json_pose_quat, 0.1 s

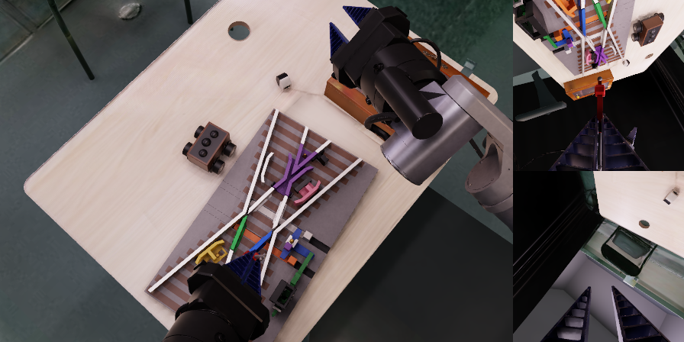R 538 -406 323, 84 -21 -50, -17 77 -61, 29. L 301 -123 234, 47 -62 -63, 88 34 33, 6. Camera 169 -56 1024, 29 -16 -94, -48 -88 0
{"right": {"position": [0.538, -0.406, 0.323], "rotation": [0.436, -0.231, 0.834, -0.248], "gripper": 0.029}, "left": {"position": [0.301, -0.123, 0.234], "rotation": [0.417, 0.565, 0.704, -0.102], "gripper": 0.006}}

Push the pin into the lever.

{"right": {"position": [0.540, -0.426, 0.327], "rotation": [0.430, -0.198, 0.844, -0.251], "gripper": 0.030}, "left": {"position": [0.289, -0.129, 0.222], "rotation": [0.411, 0.548, 0.717, -0.127], "gripper": 0.000}}
